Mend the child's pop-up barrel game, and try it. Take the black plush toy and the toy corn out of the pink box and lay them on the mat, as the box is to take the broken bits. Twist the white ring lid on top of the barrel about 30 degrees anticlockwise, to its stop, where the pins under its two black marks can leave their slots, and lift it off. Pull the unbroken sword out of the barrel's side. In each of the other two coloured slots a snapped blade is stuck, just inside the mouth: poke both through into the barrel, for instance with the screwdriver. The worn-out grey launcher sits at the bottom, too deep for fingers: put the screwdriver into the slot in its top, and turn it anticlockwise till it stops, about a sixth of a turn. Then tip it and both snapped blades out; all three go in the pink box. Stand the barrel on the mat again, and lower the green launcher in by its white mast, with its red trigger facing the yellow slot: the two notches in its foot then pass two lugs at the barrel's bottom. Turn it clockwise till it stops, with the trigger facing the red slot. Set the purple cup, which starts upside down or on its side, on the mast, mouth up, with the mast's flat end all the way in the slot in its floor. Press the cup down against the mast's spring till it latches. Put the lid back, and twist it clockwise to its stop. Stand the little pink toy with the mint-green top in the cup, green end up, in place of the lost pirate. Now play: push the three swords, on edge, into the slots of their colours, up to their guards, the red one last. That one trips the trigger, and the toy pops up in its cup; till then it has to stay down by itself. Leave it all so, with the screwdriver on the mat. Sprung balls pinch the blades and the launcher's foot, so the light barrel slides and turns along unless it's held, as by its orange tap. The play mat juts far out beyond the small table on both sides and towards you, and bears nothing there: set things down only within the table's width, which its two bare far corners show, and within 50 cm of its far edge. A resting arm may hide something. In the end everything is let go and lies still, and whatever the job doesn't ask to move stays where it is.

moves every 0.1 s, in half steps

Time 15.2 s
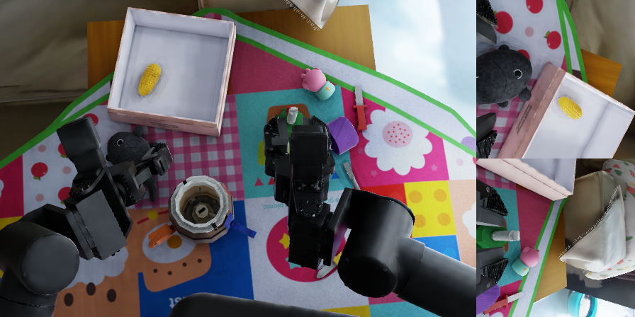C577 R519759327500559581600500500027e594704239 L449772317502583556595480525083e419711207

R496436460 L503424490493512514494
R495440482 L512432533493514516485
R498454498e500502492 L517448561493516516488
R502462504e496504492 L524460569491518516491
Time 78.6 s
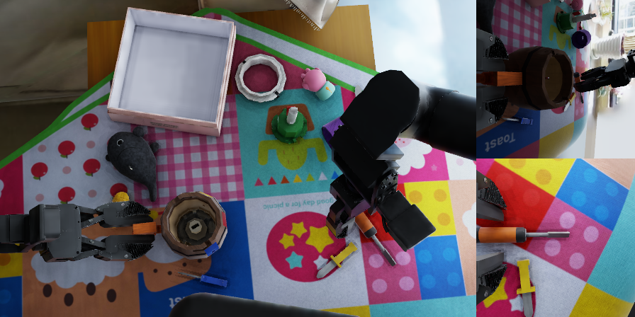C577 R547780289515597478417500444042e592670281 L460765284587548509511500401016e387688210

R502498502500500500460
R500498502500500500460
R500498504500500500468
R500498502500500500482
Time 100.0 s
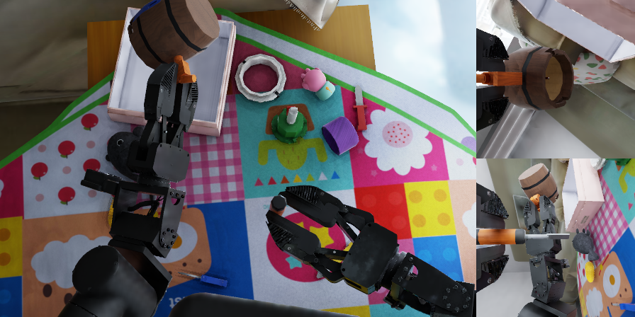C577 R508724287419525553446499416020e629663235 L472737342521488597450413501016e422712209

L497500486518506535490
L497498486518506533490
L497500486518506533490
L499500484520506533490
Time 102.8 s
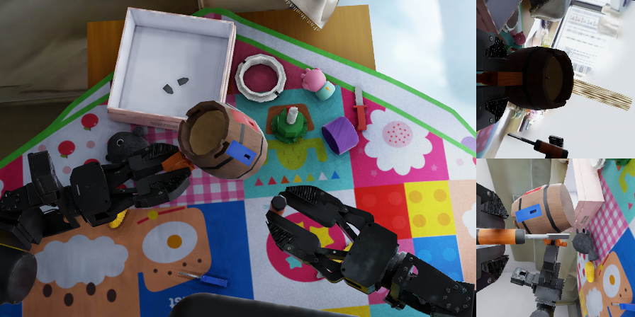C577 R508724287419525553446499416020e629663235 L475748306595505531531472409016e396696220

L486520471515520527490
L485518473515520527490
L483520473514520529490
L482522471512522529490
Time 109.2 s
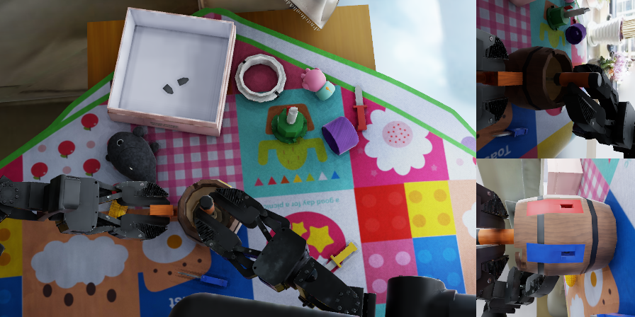C577 R482746292424524560438500421020e608694240 L466765291588548500500500400016e389688224

hold
hold
hold
R500500500500486500490
R500500500500474500490
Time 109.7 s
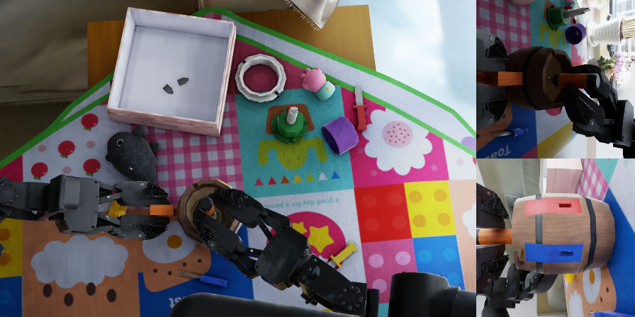C577 R482747291420523555444500417020e608693241 L466765291588548500500500400016e389688224

R502500502500466500490
R500500502500464500490
R502500502502464500490
R502500502502464500490
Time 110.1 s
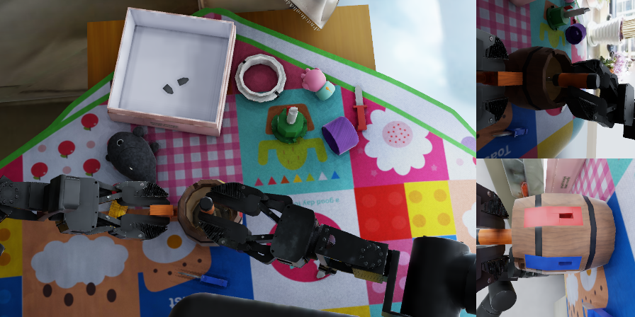C577 R482747291408523532467500405020e610689246 L466765291588548500500500400016e389688224

R502500502500464500490
R500500504500464498490
R500500504502464498490
R500500504502464500490
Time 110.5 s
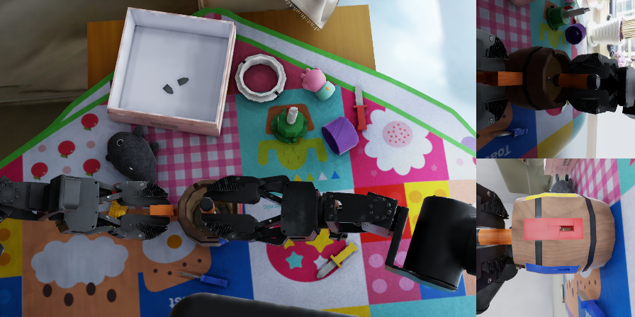C577 R482747290403523506494500400020e608688252 L466765291588548500500500400016e389688224

R500500504502464500490
R500500504502464500490
R500500504500464500490
R500500504500464500490
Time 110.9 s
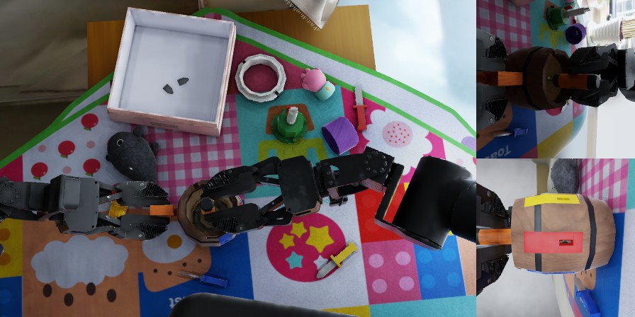C577 R482747290405523480521500402020e600689260 L466765291588548500500500400016e389688224

R500500504502464500490
R500500506502464498490
R502502508500474498490
R502502508500480498490e461510516
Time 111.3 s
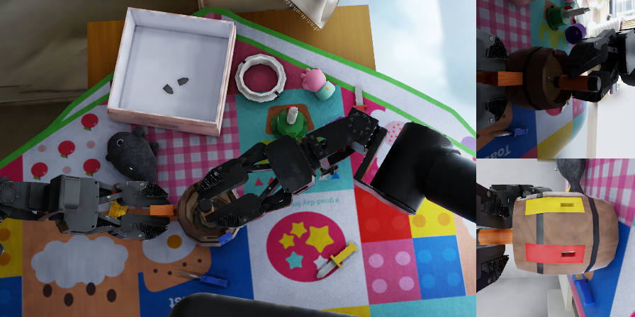C577 R482746289412523458544500410020e591690266 L466765291588548500500500400016e389688224

R502502508502492498490
R499500510
R500500506
R500500504
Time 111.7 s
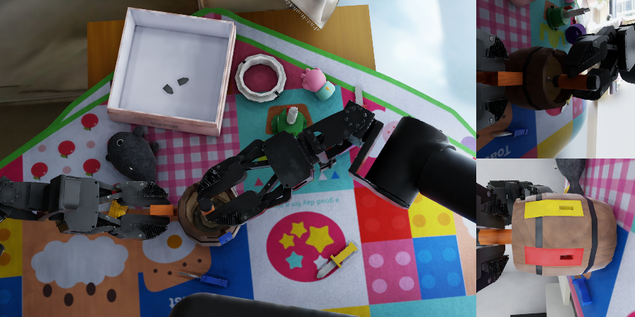C577 R482747289413524456545500411020e589691266 L466765291588548500500500400016e389688224

R500500504
R500500504
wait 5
R500492502500510502490
R500486502500520502490
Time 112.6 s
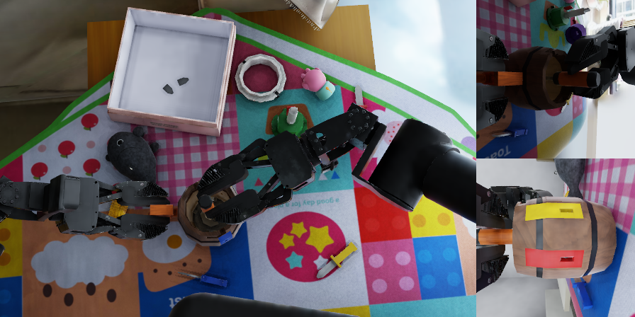C577 R482746291411524461540501408020e592690265 L466765291588548500500500400016e389688224

R500464496498522500490
R498444492498524500490
R496432492500530502490
R497434490500534502490
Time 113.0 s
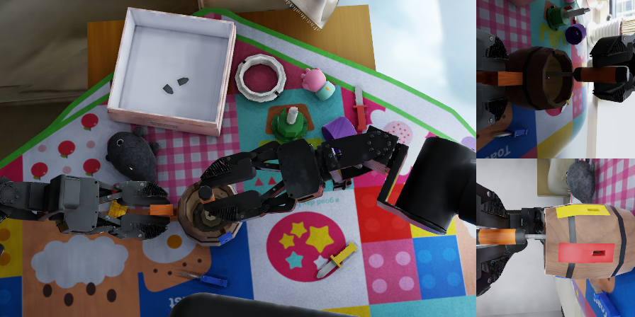C577 R482738292405524480521500402020e604685260 L466765291588548500500500400016e389688224

R497438486500534502490
R497438488500534502490
R514450493492528492490
R528464499487524481490
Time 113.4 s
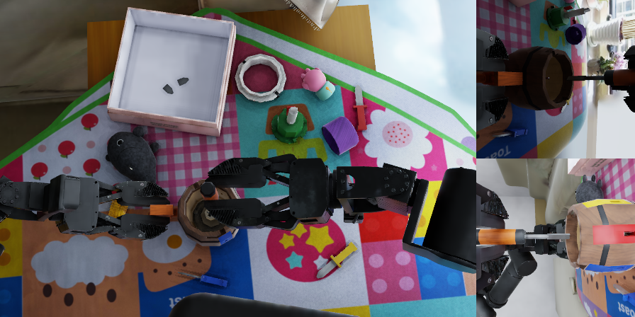C577 R485728292405530506493496400020e617675253 L466765291588548500500500400016e389688224

R540478510487518473490
R542484510486514471490
R545492516486514471490
R545494514486512471490
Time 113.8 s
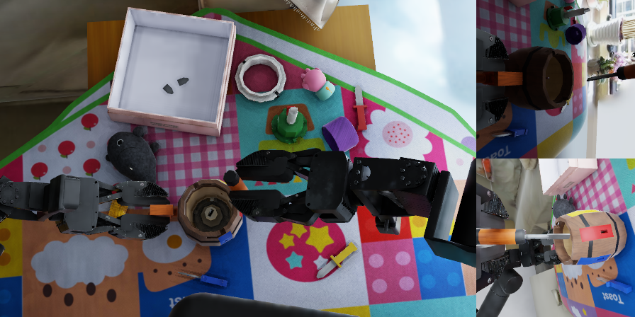C577 R495727295414550512479487403020e622665252 L466765291588548500500500400016e388688224

R549502513486514469490 L500474502498498498490
R547504515488514469490 L502446504494496496490
R548510511486514471490 L507438518489486487490
R548514511486514471490 L514446533485478479490
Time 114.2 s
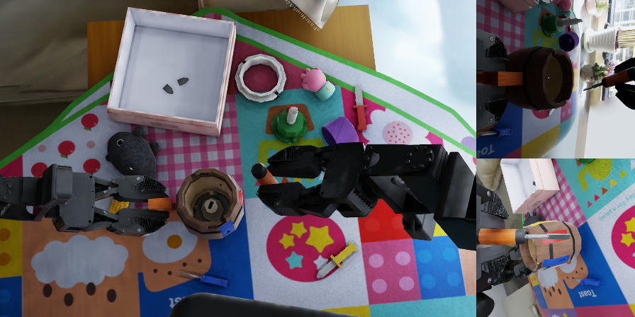C577 R506730297430570513464482408020e622660255 L467758293590543504508493401016e386685222

R548520509486514469490 L514462533483476477490
R548522511486514469490e480510529 L516468533481476477490
R550526509486514469490e476514529 L516470535481476475490
R548532507484516471490 L516472535481476475490
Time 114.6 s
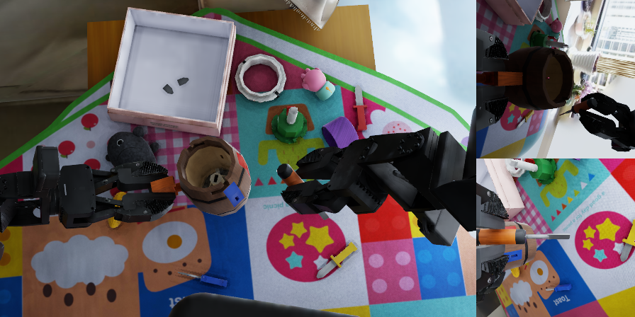C577 R516736297449585511450481415020e619661260 L469753299594530515523476406016e387687221

R550540503484516469490 L516474535481474477490
R552542503484516469490 L516472533481474477490
R550550495482516469490 L516472533483476475490
R552554495482516469490 L516472533483476475490
